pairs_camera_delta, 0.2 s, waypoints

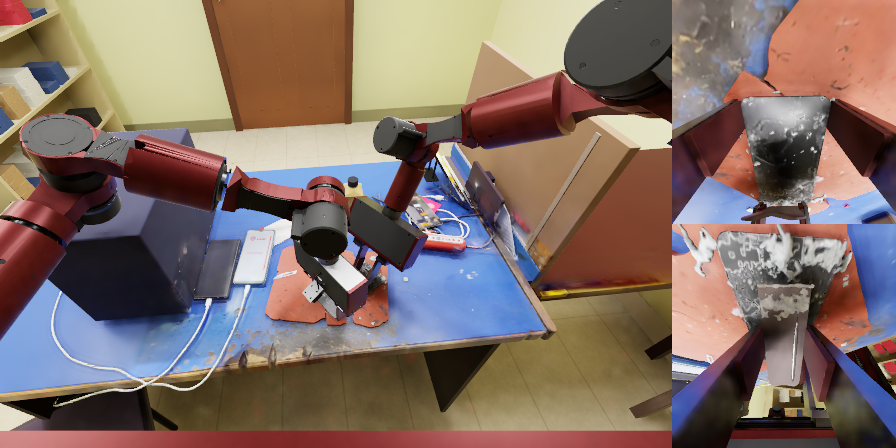R 57 107 681, -34 85 39, 68 51 -52, 31. L -12 160 661, 1 70 71, -64 -54 55, 67. Base. Camera 605, -2 -70 -71

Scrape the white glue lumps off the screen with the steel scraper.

R: position x=-2 y=+8 z=-4 rotation rx=+0.0 ry=+1.2 rz=+1.2 grip=-31 | L: position x=+0 y=+0 z=+0 rotation rx=+0.0 ry=-0.1 rz=+0.0 grip=-40 | base forward=+0 left=+0 turn_left=+0.0
